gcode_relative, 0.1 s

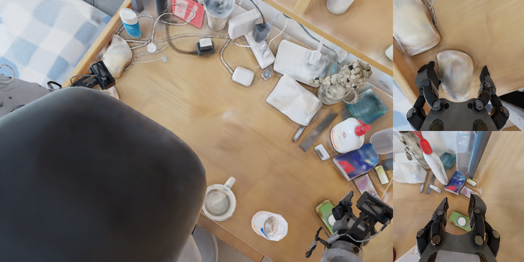R 367 -403 132, 85 0 -52, -1 -100 0, 49. L 249 288 13, 48 -19 -86, -38 -92 -1, 97. Camera 163 -72 1056, 14 9 -99, 54 -84 0

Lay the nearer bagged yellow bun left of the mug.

T1 G91 G1 X0.0 Y0.0 Z0.0 A0.0 B0.0 C0.0 S49.7
T2 G91 G1 X-1.9 Y0.7 Z0.0 A-0.2 B0.0 C-0.5 S98.1
